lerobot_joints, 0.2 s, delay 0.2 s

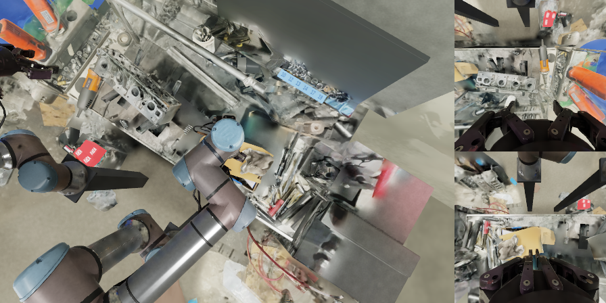R joints 75 -98 104 -96 -90 -14, 453 -265 277, 0 0 -100, 0 100 0, 9. L joints 72 -127 113 -104 -81 -15, 371 339 421, 51 -1 -86, 1 100 -1, 88. Camera 362 -325 1170, 10 7 -99, 54 -84 0
{"right_j1.pos": 74.9, "right_j2.pos": -97.6, "right_j3.pos": 103.6, "right_j4.pos": -95.6, "right_j5.pos": -90.1, "right_j6.pos": -14.3, "right_grip.pos": 10, "left_j1.pos": 72.0, "left_j2.pos": -127.4, "left_j3.pos": 112.6, "left_j4.pos": -103.6, "left_j5.pos": -81.4, "left_j6.pos": -15.0, "left_grip.pos": 100}

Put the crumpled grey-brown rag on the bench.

{"right_j1.pos": 75.0, "right_j2.pos": -97.5, "right_j3.pos": 103.6, "right_j4.pos": -95.6, "right_j5.pos": -90.2, "right_j6.pos": -14.2, "right_grip.pos": 90, "left_j1.pos": 72.0, "left_j2.pos": -127.4, "left_j3.pos": 112.6, "left_j4.pos": -103.6, "left_j5.pos": -81.4, "left_j6.pos": -15.0, "left_grip.pos": 100}
